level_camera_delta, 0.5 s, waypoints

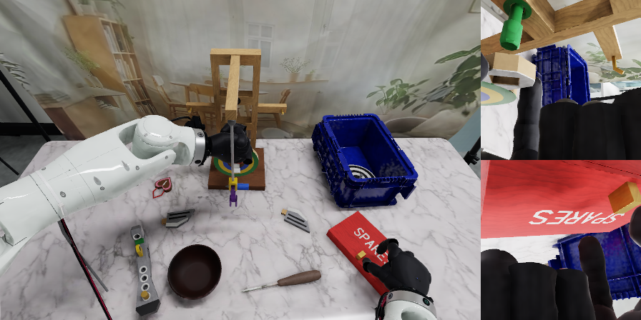R 333 638 263, -40 64 65, -85 0 -52, 31, tips -18 -136 198, -6 -170 192, -30 -138 94, -13 -137 83, 2 -129 80. L -13 473 513, 1 51 86, 100 -1 0, 37, tips -39 144 189, -26 180 184, -29 139 86, -18 136 76, 1 131 70. Camera 708, 0 73 68, 100 0 0

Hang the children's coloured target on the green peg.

R500500500500500500503t500500500i500500500 L503499514500500500463t500500500i500500500
